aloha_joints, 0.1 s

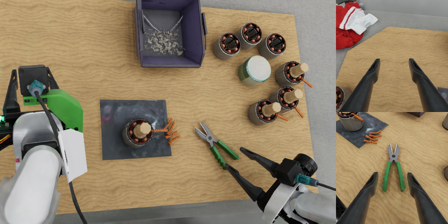R joints -24 -64 81 -12 52 -18 -21, 200 -156 59, 69 55 -47, 62 -78 0, 40. L joints -14 23 -17 -14 -21 25 39, 332 186 134, 87 4 -49, 7 -100 3, 40. Camera 161 202 712, 18 -33 -93, -10 -94 32
[-0.241, 0.407, -0.293, -0.244, -0.373, 0.445, 0.684, 0.96, -0.419, -1.114, 1.416, -0.211, 0.907, -0.312, -0.367, 0.97]

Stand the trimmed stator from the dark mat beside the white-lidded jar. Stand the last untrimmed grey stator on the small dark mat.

[-0.120, 0.372, -0.140, -0.274, -0.314, 0.550, 0.746, 0.99, -0.419, -1.114, 1.416, -0.211, 0.907, -0.312, -0.367, 0.99]
